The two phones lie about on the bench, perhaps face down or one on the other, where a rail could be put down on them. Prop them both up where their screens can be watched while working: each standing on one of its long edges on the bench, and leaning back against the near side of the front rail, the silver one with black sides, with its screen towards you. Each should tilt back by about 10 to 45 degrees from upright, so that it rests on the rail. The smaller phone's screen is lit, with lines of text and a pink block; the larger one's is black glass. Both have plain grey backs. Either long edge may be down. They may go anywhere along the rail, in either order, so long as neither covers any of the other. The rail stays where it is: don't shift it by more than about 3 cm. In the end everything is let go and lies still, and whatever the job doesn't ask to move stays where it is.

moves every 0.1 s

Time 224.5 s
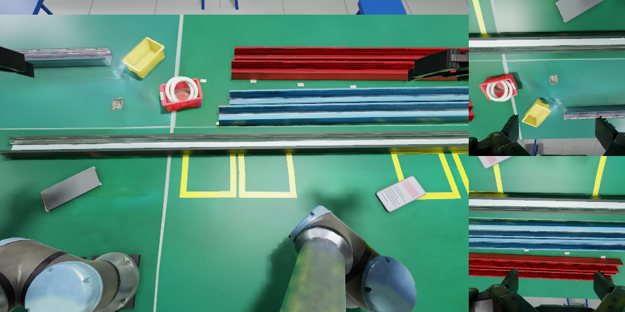C569 R591588322501588547400502498088 L396587322497588548400498498087

R504508497499503501500 L497509498499503501500
R508516494498506502500 L494518495497506501500
R515527490496511503500 L489531491495510502500
R517531488495513503500 L487538489494513503500
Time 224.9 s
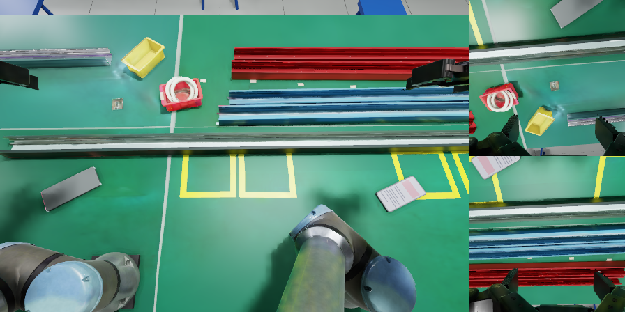C569 R593593321502589545400500504088 L395593320499589545400497505087

R524543484494517504500 L483553485492518504500
R527552480493520505500 L480562483491521505500
R531559478492523505500 L477568481490522505500
R531559478491523505500 L477568481490522505500
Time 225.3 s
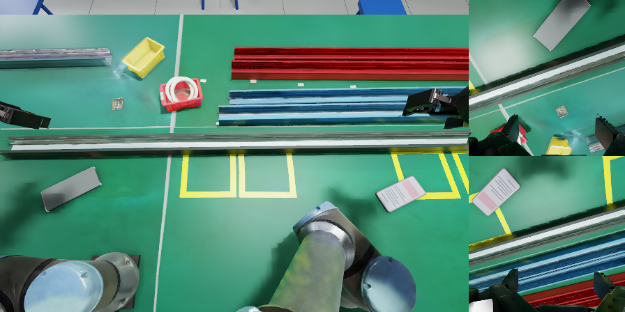C569 R604614313507594534405495532088 L386617313504594533406492534087

R532559478492523506500 L477568480490523505500
R532560477492523506500 L477568480490523505500
R531560477492523506500 L477568481490523505500
R531560477491523506500 L477568481489523505500
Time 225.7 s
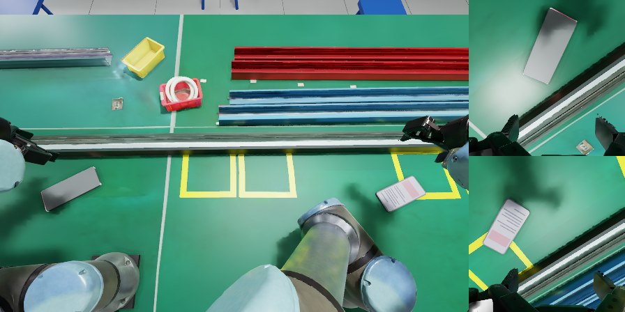C569 R615636305508597522419493558088 L378643306506598518421493561087

R531560478491523506500 L477568481489523505500
R531560478491524506500 L476568480490523506500
R531559478492523506500 L479559483492519505500
R531558477492523506500 L483550485493517504500
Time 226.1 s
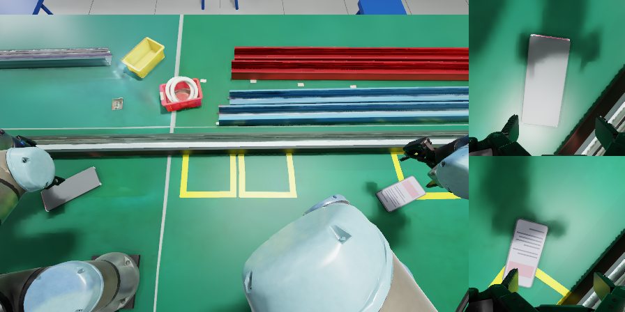C569 R627658296505599509440496580088 L370666299502600505441497581087

R526549481493519505500 L488535490494512503500
R521541484494516504500 L490528492495510502500
R515530489496512503500 L494515496498504501500
R513526490496510502500 L497507498
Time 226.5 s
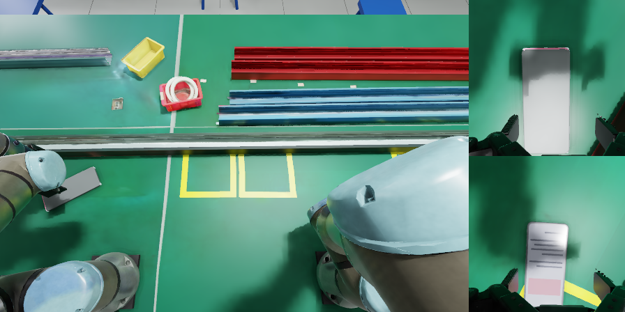C569 R634673291501600501457499590088 L367675297500600500450500586087

R507514495498505501500
R503506497
hold
hold
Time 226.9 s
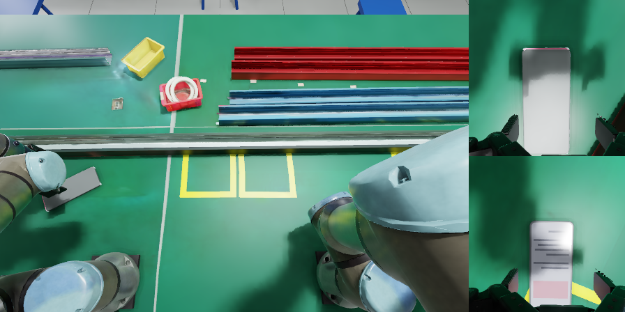C569 R636675290500600500460500592088 L367675297500600500449500586087

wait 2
R502507500 L506505500
R504513501 L512511499
R508528501 L515526498
R509538501 L513537498499499500500
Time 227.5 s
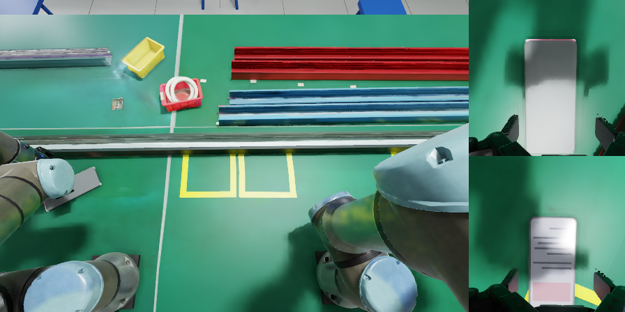C569 R637682290500600500460500592088 L371681297500600500449500586087

R506537500 L508536498
R502526500 L504528499
R500515500 L501517499
R500511500 L501512499
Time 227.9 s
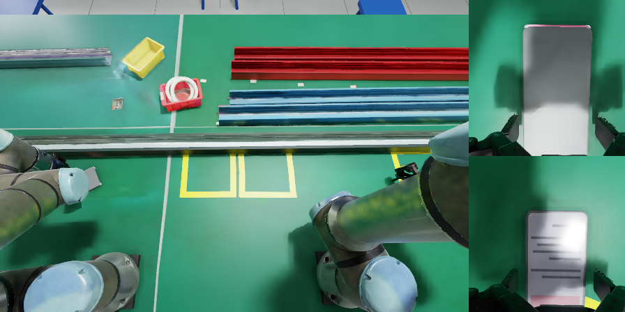C569 R638691290500600500460500592088 L372691296500600500448500586087

R500505501 L500505500
L500503500
hold
hold
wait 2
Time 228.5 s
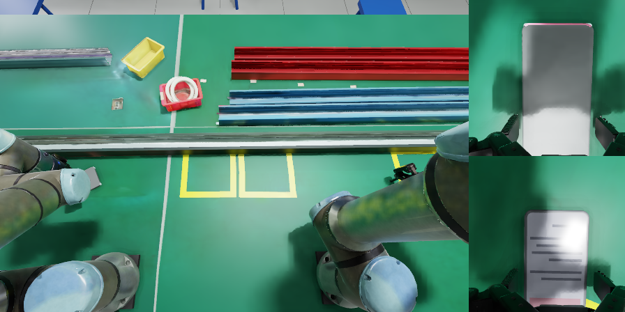C569 R638692290500600500460500591088 L372691296500600500448500586087

R500500500500501500460 L500500499500500500460
R500500500500501500460 L500500499500500500460
R500500500500501500460 L500500499500500500460
R500500500500500500460 L500500500500500500460
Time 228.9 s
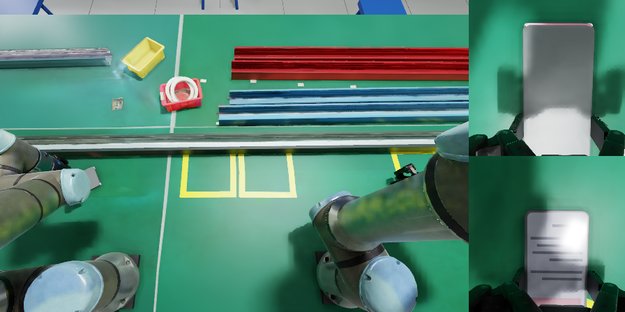C569 R638692290500600500460500592072 L372692296500600500448501586076

R500494500500500500460 L500493500500500500460
R500488500500500500460 L500487500500500500460
R502471503503501501490 L506470502500499499490
R504459506506502501490 L512459503499497498490
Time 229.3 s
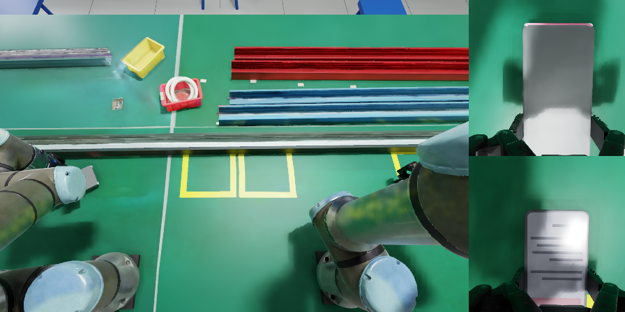C569 R638685291499600502461498592072 L373685296501600499448501585076

R512461519519506504490 L536459507497491493490
R518472529530510506490 L555469509495486490490
R523483536537513508490 L571479512493482487490
R522487536537513508490 L572482512493481487490
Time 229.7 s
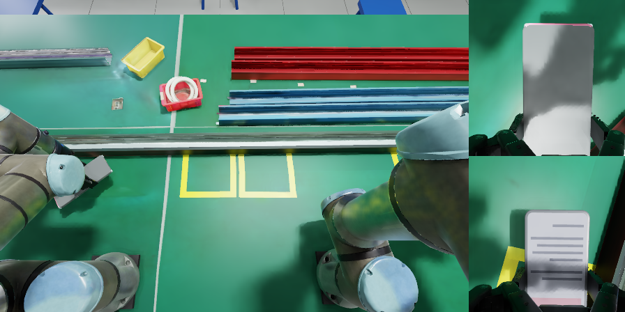C569 R645675302494592538474461589072 L393674299514599494434514574076

R522490536537513508490 L573485512492481486490
R522490536538513508490 L572485512492481486490
R521492535535512507490 L572485513492481486490
R520494534533511507490 L573485513493481486490
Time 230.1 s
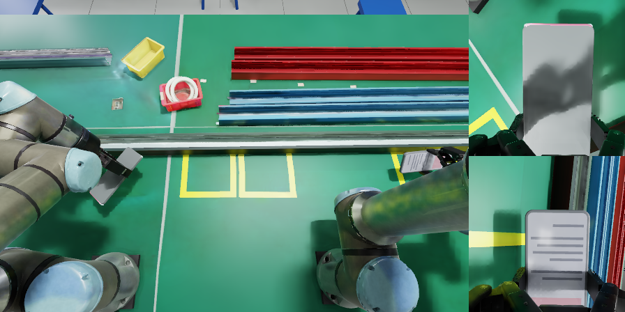C569 R652672315495564577492423564072 L419669304533594490423533554076

R513505530522508505490 L573485512493481486490
R508514525514505504490 L573485512492481486490
R501521520504502501490 L572485511492481486490
R500521517 L573485511492481486490
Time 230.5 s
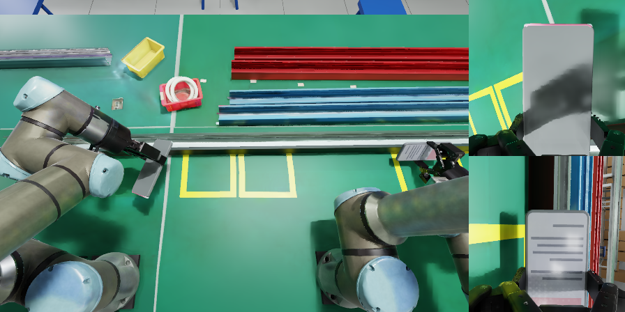C569 R655677324498550587499413550072 L446663309552585492420552530076

R499515512 L572485511492481487490
R500510507 L572486511492482487490
R500504503 L561488509493484489490
R500502501 L551490507494487490490
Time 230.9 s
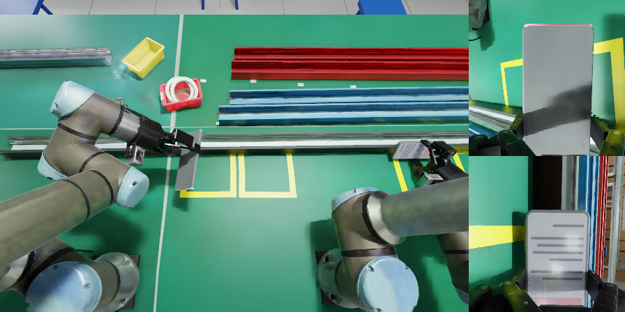C569 R655680327498550586499414550072 L469658312565576498424565509076

L537492506496490493490
L531494505497492494490
L517497502498496497490
L507499500
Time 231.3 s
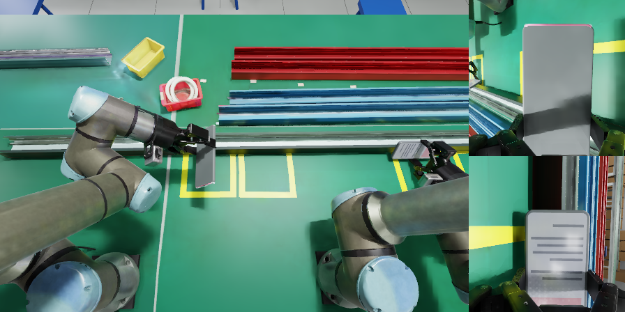C569 R655680327498550586499414550072 L480656314570571502429570498076

hold
hold
hold
R500500500500500500516
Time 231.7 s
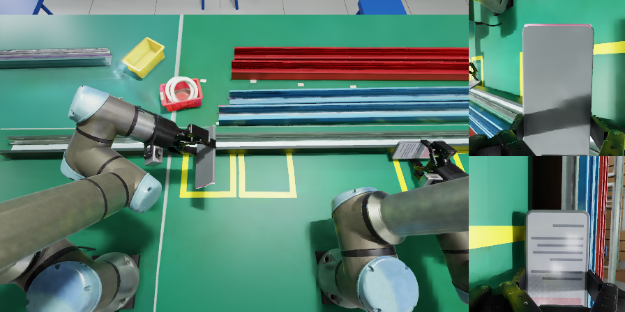C569 R655680327498550586499414550072 L480656314570571501429570498076

R500500500500500500516
R500503503488500500516
R500507507475500500510
R499510510463500499500
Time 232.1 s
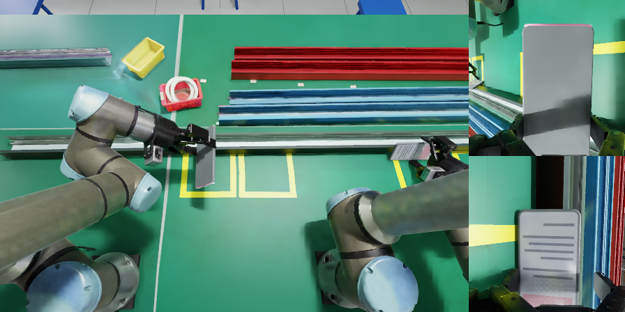C569 R655682328498567575499425567088 L480656314571571501429571498076

R499513510460500499500
R499503503474500499500
R499492496490500500500
R495475484500499500500
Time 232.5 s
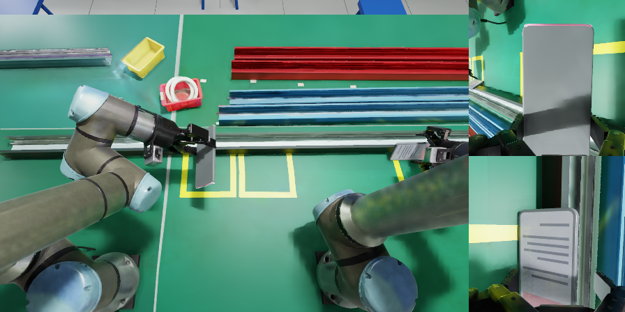C569 R655682328499585553498447585088 L480656314571571501429571498076

R490464479498497500500
R467464481494490497500
R446471488490485496500
R430478494487481494500
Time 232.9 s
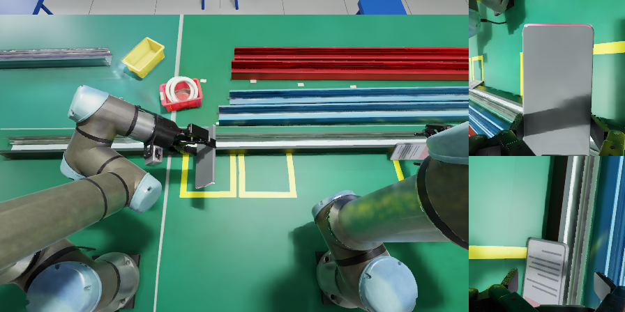C569 R642670322496589545485455588088 L480656314571571501429571498076

R429478494487481494500
R429479494487480494500
R429479494487480494500
R430479495487480495500
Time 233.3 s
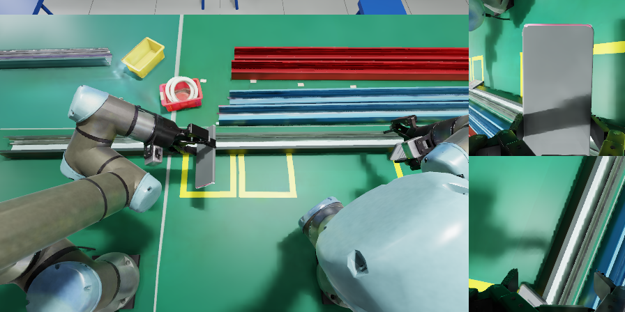C569 R616662320494596528460472587088 L480656314571571501429571498076

R430479495488481495500
R430479494490481497500
R429480493492480498500
R429482492494480501500
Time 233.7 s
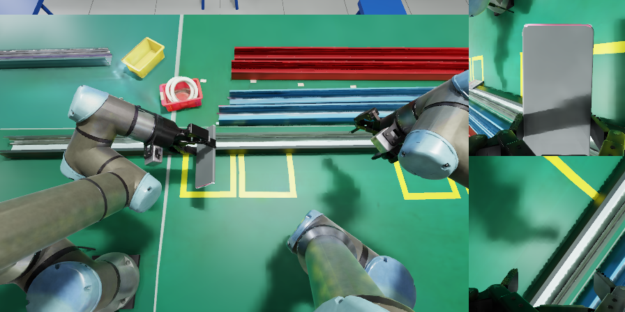C569 R590654318492599514438484577088 L480656314571571501429571498076

R429483492495480502500
R428484491497481505500
R427485490499480507500
R427486489502480511500
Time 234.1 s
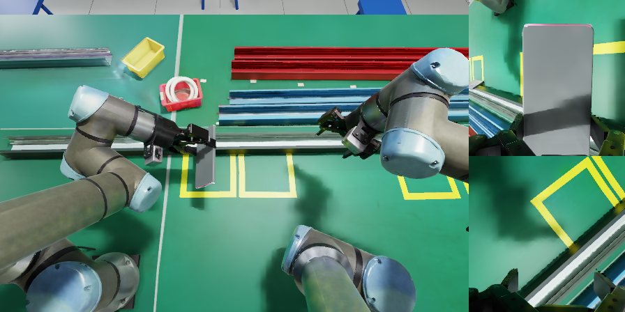C569 R563648314483598508422482560088 L480656314571571501429571498076

R427487489503480512500
R427488488505480515500
R427489487506480516500
R427490486507480519500
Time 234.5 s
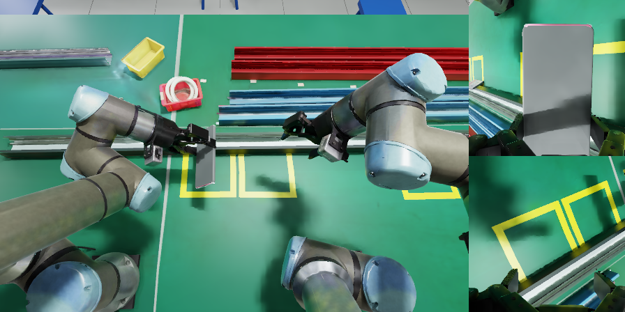C569 R537644310462592507415462537088 L480656314571571501429571498076

R426491485507481519500
R427491485507481519500
R427491485508481519500
R435492487507482517500
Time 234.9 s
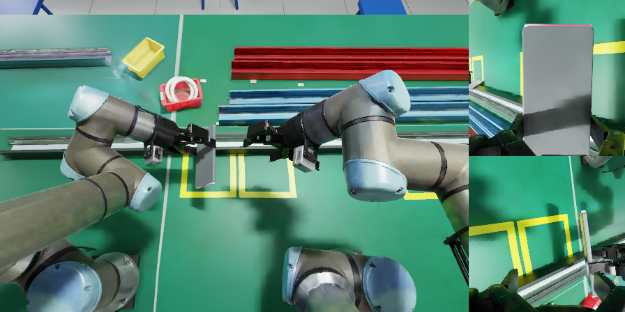C569 R513640306442582504420442515088 L480656314571571501429571498076

R441493488506484516500
R460495492504489511500
R472498493502493507500
R489500497501497503500
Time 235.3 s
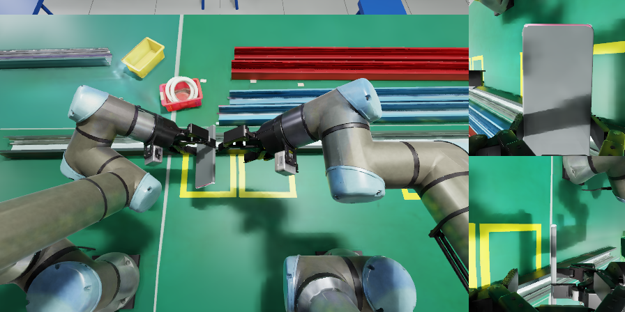C569 R496638302430571499429430499088 L480656314571571501429571498076

R495501498
hold
hold
hold
